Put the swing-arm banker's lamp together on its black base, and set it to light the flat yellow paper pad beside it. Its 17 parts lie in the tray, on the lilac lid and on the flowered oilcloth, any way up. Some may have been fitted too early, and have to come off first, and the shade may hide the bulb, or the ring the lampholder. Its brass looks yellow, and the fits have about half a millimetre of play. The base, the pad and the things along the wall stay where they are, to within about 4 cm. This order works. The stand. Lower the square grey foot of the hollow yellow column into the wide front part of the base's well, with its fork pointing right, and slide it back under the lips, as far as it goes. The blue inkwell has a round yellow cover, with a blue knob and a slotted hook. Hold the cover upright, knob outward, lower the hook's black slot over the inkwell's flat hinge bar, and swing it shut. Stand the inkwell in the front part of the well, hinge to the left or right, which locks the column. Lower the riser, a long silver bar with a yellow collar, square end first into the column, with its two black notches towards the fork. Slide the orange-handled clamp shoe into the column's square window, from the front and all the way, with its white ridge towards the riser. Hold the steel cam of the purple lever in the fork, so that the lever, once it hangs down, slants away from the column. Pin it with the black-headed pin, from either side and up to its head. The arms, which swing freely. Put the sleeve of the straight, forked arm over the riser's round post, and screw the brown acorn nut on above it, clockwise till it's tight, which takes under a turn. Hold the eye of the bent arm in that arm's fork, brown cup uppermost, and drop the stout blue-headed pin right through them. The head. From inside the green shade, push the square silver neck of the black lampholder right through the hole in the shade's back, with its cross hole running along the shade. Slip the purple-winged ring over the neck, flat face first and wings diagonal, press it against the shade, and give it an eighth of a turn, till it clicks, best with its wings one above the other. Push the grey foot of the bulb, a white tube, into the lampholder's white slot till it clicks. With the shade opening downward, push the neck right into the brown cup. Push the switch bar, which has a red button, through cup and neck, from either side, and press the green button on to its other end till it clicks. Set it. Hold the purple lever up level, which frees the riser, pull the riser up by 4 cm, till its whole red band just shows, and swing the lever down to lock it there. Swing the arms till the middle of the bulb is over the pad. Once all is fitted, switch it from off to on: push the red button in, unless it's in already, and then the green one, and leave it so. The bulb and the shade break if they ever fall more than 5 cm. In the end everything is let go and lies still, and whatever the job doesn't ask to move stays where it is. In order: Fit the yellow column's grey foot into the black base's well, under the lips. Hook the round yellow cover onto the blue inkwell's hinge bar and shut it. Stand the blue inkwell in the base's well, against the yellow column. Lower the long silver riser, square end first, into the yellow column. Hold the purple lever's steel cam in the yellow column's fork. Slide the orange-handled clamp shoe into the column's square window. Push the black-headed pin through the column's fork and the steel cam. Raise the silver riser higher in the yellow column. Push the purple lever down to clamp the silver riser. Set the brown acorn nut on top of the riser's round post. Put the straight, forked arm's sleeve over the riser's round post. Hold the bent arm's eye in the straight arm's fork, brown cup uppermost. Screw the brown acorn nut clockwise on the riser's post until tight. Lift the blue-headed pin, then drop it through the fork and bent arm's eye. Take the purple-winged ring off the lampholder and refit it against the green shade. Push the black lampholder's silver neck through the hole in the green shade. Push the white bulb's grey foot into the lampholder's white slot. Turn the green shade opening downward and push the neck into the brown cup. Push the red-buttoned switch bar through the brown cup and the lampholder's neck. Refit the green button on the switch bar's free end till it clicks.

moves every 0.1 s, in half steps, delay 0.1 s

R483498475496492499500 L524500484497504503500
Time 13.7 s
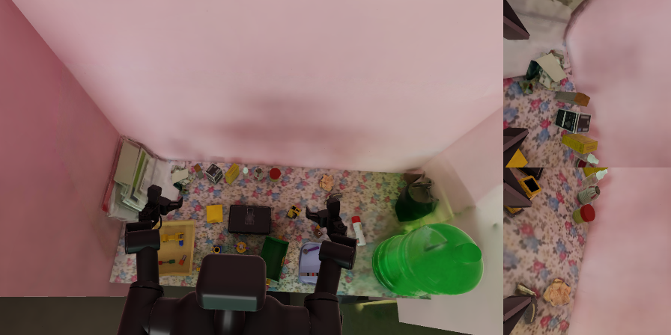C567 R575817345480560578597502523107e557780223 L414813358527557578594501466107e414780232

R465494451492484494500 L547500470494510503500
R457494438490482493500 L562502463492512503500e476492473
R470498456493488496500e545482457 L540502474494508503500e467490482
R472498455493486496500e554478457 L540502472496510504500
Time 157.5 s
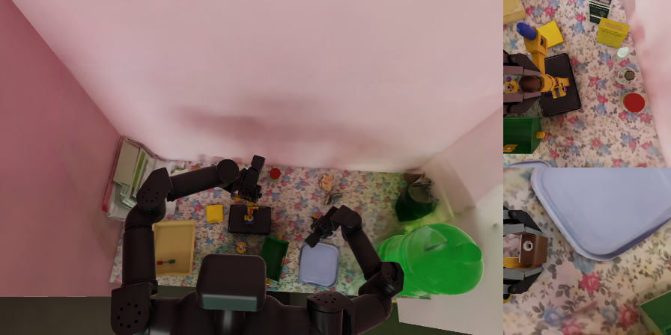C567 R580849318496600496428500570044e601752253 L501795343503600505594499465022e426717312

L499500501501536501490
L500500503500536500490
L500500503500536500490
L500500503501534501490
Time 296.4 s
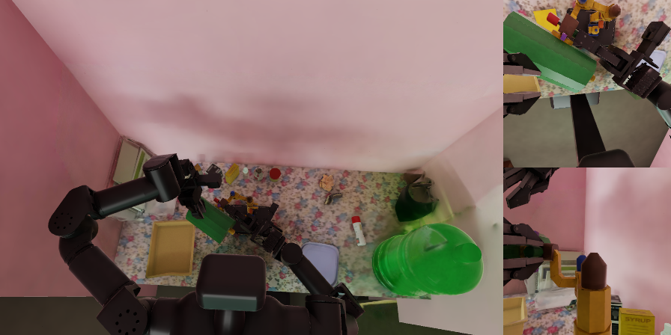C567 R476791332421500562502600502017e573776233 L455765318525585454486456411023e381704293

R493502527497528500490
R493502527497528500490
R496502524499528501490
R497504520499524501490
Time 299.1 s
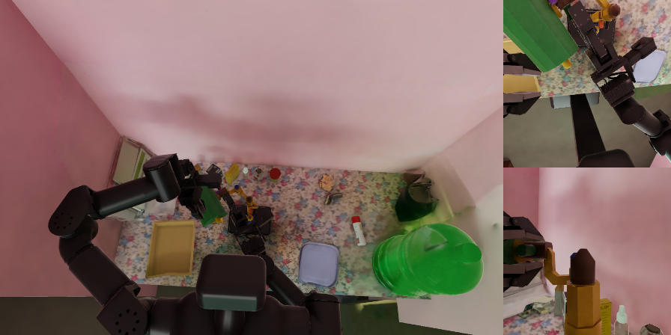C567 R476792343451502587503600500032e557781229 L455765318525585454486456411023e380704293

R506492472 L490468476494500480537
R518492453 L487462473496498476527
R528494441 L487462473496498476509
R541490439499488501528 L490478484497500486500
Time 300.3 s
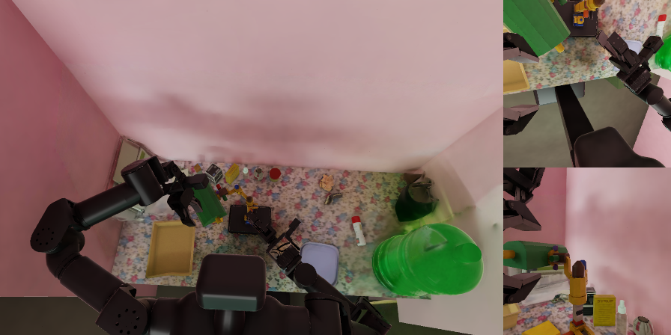C567 R498786322430501571502600501060e594763221 L452758312540577450478455413059e372705284

R521486479500488500500
R513488482500488500500
R508490483501490501500
R506488486501492501500
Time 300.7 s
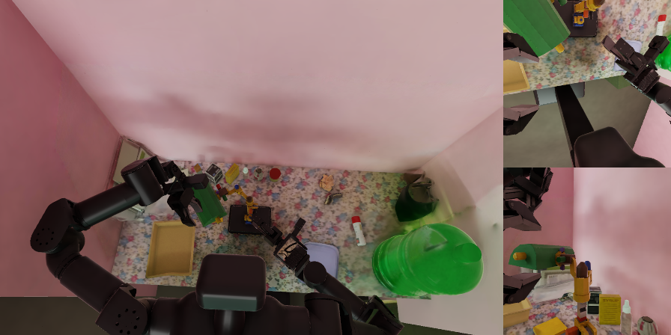C567 R502785319425502566503600501060e600758222 L453758312540577450478455413059e372705284

R506490486501492501500
R506490486501492501500
R506492486501494501500
R501492487
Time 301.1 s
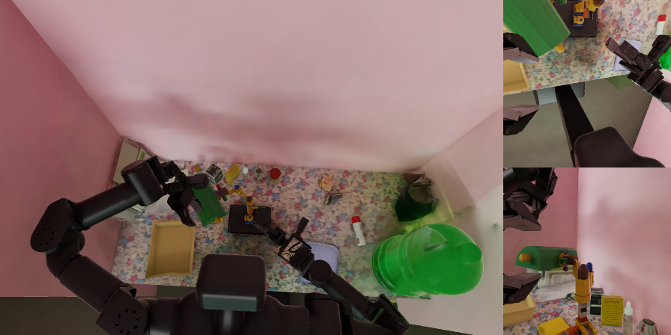C567 R505784318423502563503600501060e603755223 L453758312540577450478455413059e372705284

R497494489
R494494492e506494506
R493494493
R492494494
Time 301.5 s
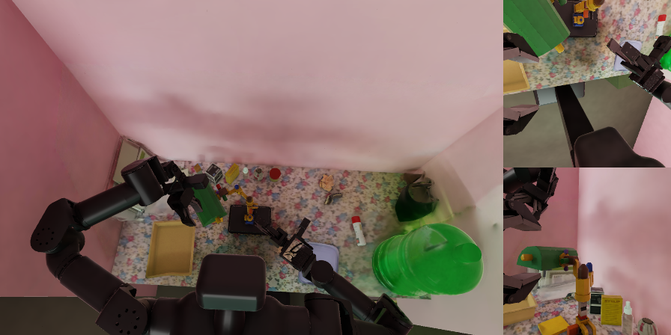C567 R506784317423502563503600501060e604753223 L453758312540577450478456413059e372705284

R492492494
R492494494
R493494493
R494494494
R493494496
R492494494
R492494494
R492494494
R492494494
R492494494
R494496494
R497498497
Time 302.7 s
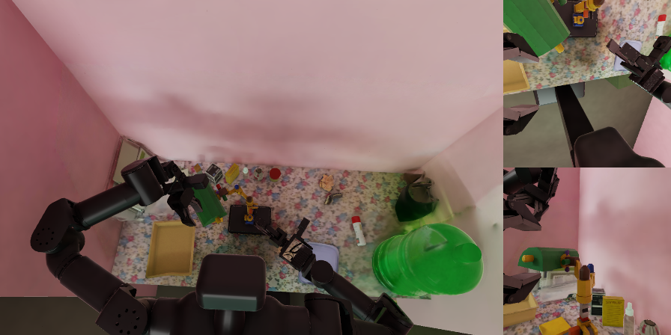C567 R505783317422501563503600501060e604753223 L453758312540577450478456413059e372705284

hold
hold
hold
hold
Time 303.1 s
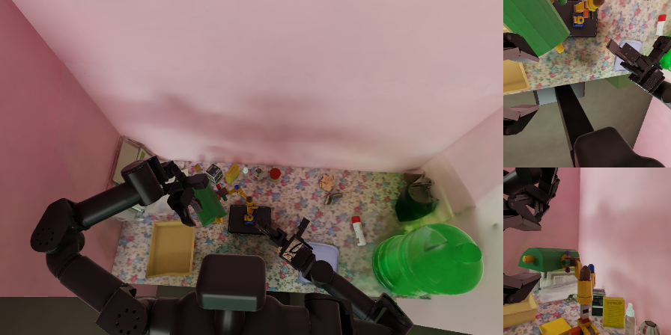C567 R505783317422501563503600502060e604753223 L453758312540577450478456413059e372705284

hold
hold
hold
hold
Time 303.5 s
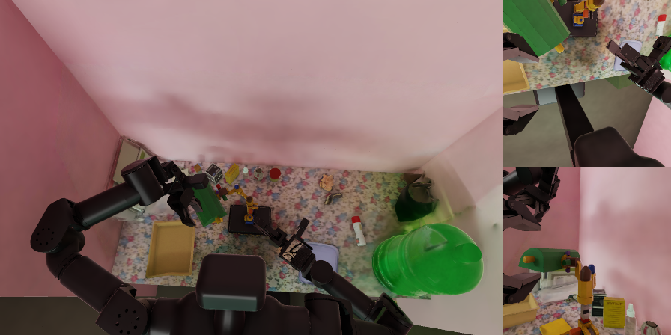C567 R505783317422501562502600502060e604753223 L453758312540577450478456413059e372705284

hold
hold
hold
hold
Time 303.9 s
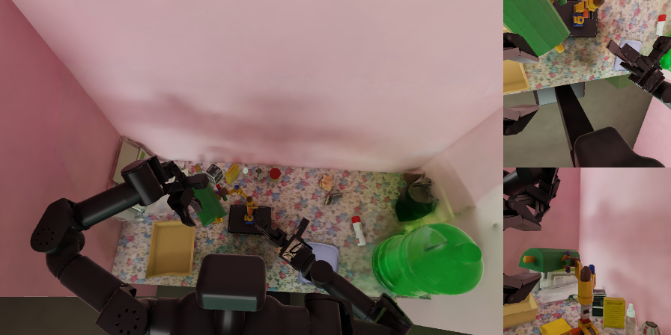C567 R505783317422501562502600502060e604753223 L453758312540577450478456413059e372705284

done
